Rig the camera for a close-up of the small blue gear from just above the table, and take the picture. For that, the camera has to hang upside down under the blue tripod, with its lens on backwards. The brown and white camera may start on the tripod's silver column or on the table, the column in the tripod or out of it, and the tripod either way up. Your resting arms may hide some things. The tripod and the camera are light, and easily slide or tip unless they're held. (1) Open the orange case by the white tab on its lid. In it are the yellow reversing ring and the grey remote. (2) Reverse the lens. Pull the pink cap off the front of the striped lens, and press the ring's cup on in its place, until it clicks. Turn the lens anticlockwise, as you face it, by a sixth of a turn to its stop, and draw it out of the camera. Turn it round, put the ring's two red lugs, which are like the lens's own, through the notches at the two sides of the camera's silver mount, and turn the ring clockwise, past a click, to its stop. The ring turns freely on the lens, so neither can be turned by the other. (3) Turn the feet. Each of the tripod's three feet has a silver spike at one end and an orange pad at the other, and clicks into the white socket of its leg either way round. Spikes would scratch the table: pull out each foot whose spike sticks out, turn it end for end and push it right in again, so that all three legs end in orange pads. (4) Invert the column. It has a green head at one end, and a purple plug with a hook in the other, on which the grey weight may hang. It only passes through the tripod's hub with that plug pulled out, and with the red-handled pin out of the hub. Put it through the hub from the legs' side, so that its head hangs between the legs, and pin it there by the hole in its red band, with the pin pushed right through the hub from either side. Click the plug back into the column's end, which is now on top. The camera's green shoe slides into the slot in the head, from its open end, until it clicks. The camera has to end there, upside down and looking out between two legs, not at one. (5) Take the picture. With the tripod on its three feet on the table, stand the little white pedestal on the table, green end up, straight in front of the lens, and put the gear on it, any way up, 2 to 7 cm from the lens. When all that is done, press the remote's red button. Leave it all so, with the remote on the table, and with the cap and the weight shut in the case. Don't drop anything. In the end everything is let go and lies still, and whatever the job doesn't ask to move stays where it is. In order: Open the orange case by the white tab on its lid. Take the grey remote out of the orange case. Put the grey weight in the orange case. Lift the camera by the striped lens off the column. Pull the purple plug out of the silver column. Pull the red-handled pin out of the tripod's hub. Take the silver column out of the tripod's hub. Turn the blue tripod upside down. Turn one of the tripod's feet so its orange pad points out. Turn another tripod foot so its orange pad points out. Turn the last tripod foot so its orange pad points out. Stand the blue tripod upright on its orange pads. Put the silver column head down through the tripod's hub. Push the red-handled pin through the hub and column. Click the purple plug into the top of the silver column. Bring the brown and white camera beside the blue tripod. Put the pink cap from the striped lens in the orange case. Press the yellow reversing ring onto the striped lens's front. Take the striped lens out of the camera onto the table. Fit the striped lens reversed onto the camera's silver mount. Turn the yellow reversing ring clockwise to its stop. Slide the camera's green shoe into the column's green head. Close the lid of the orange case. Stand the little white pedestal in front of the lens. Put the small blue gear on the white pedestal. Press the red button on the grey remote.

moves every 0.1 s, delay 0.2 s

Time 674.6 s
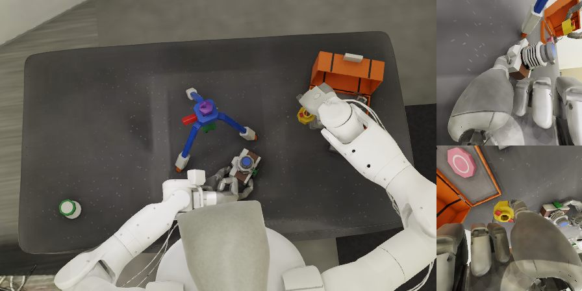C576 R567857364513599503528499404045e622787279 L516877325548531582586498450059e418834247

R493497495500494500490
R490497493500492500490
R489497493500491500490
R490497493500491500490
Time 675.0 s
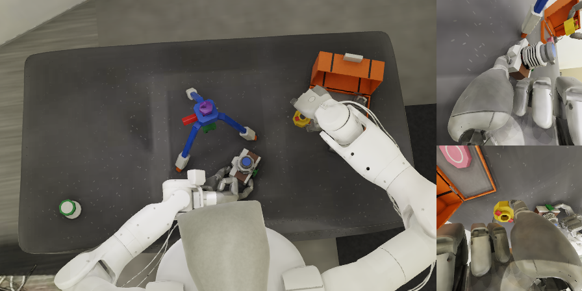C576 R563856362513599504538499408045e622786279 L516877325548531582586498450059e418834247

R489496492500491500490
R489496492500491500490
R489497492500491500490
R489497493500491500490
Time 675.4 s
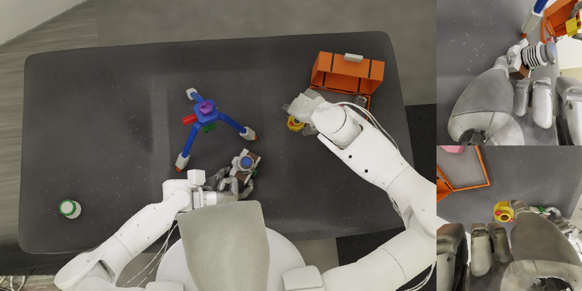C576 R559854358512599506551499414045e622785279 L516877325548531582586498450059e418834247

R489497493501491500490
R488497492501491500490
R489497492500491500490
R489496493500490500490
